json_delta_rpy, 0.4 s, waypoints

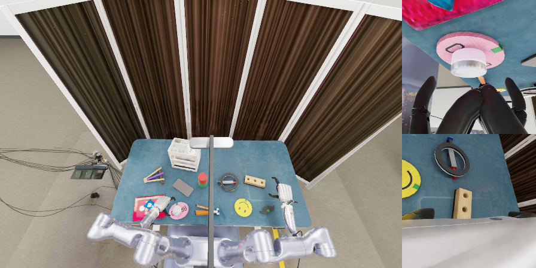R 357 -422 223, 54 55 -64, 82 -16 56, 96, tips -20 76 136, -31 154 143, -31 74 86, -43 74 67, -58 71 57. L 252 227 64, -17 -68 -71, 97 -24 1, 91, tips 28 74 138, 43 151 145, 34 77 77, 47 83 63, 62 81 51. Camera -63 18 1289, 62 2 -79, 3 -100 0

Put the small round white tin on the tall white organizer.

{"left": {"position": {"x": -10.0, "y": -32.2, "z": -32.9}, "rotation": {"roll": -0.4, "pitch": 0.7, "yaw": -0.3}, "grip": 0.94, "thumb": {"thumb_x": 0.1, "thumb_y": -0.8, "thumb_z": 0.4}, "index": {"index_x": 0.0, "index_y": 0.1, "index_z": 0.0}}}
